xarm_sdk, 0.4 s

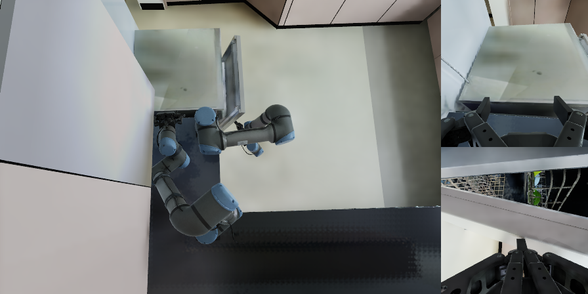R -201 -440 494, 54 -83 -14, 4 -14 99, 0. L 200 -323 1075, 13 -77 -62, -99 -10 -9, 87. Camera -76 141 2418, 0 -20 -98, -100 2 0
right.set_servo_cartesian([-201.2, -439.5, 493.5, 98.3, -2.6, 33.0])
right.set_gripper_position(0)
left.set_servo_cartesian([200.1, -322.7, 1075.2, -172.1, -51.0, -90.4])
left.set_gripper_position(844)

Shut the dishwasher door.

right.set_servo_cartesian([-187.9, -439.0, 497.9, 97.9, -3.9, 34.0])
right.set_gripper_position(1)
left.set_servo_cartesian([200.1, -322.5, 1075.3, -172.1, -51.1, -90.4])
left.set_gripper_position(846)
